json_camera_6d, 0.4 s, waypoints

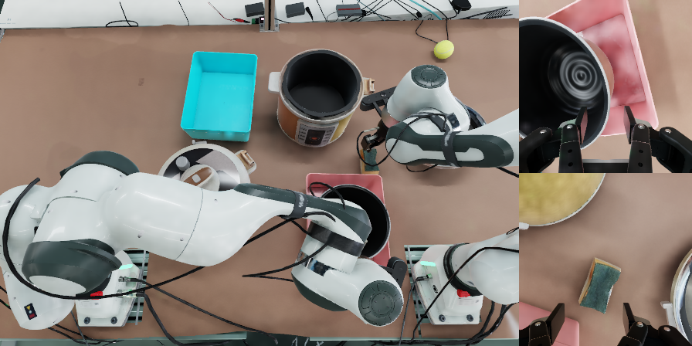R 376 -87 990, 5 32 95, 94 -33 7, 67. L 222 228 820, 11 9 99, -33 94 -5, 45. Camera 1047, -2 -33 -94
{"right": {"position": [0.376, -0.087, 0.990], "rotation": [-0.334, -0.887, 0.318, 0.941, -0.331, 0.065], "gripper": 0.067}, "left": {"position": [0.222, 0.228, 0.820], "rotation": [0.939, 0.317, -0.131, -0.325, 0.944, -0.048], "gripper": 0.045}}

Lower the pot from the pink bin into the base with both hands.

{"right": {"position": [0.316, -0.001, 0.886], "rotation": [-0.834, -0.515, 0.198, 0.551, -0.792, 0.262], "gripper": 0.050}, "left": {"position": [0.220, 0.227, 0.818], "rotation": [0.939, 0.319, -0.131, -0.327, 0.944, -0.045], "gripper": 0.045}}
